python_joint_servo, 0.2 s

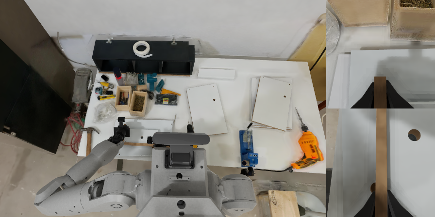R joints 9 -11 38 113 49 -38 70, 299 122 71, 3 58 -82, 100 -3 2, 14. L joints -21 61 -23 -117 68 18 -35, 423 331 68, 69 -1 -73, -3 -100 -1, 14. Camera -25 47 1440, 39 2 -92, 2 -100 -1
right.servo_j([0.166, -0.199, 0.671, 1.971, 0.858, -0.665, 1.222])
right.gripper.move(0.014)
left.servo_j([-0.359, 1.073, -0.401, -2.047, 1.187, 0.307, -0.613])
left.gripper.move(0.014)

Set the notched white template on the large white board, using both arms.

right.servo_j([0.173, -0.202, 0.671, 1.959, 0.850, -0.654, 1.216])
right.gripper.move(0.000)
left.servo_j([-0.357, 1.063, -0.408, -2.035, 1.182, 0.307, -0.609])
left.gripper.move(0.000)
